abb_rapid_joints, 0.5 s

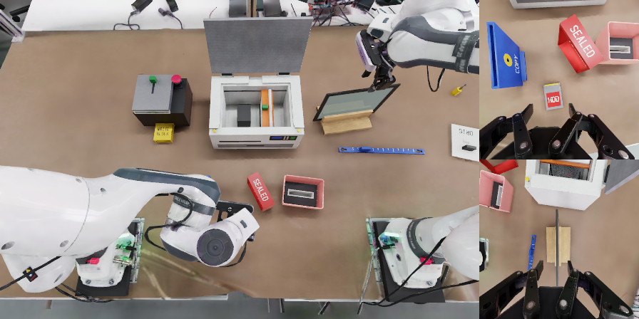R joints 30 -4 -13 -128 -2 124 -80, 490 -382 244, -3 -1 -100, 99 14 -3, 55. L joints -49 5 -38 -149 24 156 -102, 20 72 92, 13 -6 -99, -14 -99 4, 76. Camera -14 35 938, 32 2 -95, 0 -100 -2
T_ROB_R: MoveAbsJ [29.9,-3.7,-13.1,-127.7,-2.1,123.8,-80.2], vmax, fine, tool0;
T_ROB_R: g_MoveTo 54.7;
T_ROB_L: MoveAbsJ [-49.0,5.5,-38.0,-148.7,23.8,155.6,-101.8], vmax, fine, tool0;
T_ROB_L: g_MoveTo 76.3;

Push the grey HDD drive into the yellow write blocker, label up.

T_ROB_R: g_MoveTo 55.3;
T_ROB_L: MoveAbsJ [-52.2,9.3,-37.6,-146.1,27.3,152.3,-112.9], vmax, fine, tool0;
T_ROB_L: g_MoveTo 75.7;
